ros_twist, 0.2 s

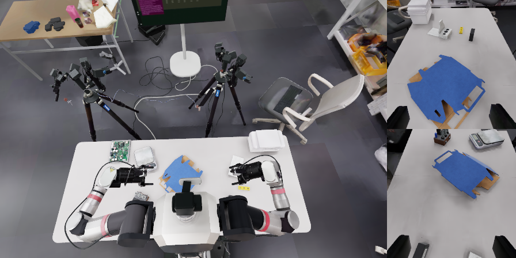R 213 -278 293, -4 74 -67, 100 2 -3, 88. L 234 228 300, 4 -86 -51, -100 -4 -1, 88. Camera 8 -41 1442, 42 -1 -91, -4 -100 -1

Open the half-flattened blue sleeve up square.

right_twist: {linear: {x: -0.004, y: 0.037, z: -0.032}, angular: {x: -0.04, y: -0.17, z: 0.37}}
right_gripper: {position: 0.088}
left_twist: {linear: {x: 0.036, y: -0.006, z: -0.049}, angular: {x: 0.12, y: 0.08, z: 0.16}}
left_gripper: {position: 0.088}
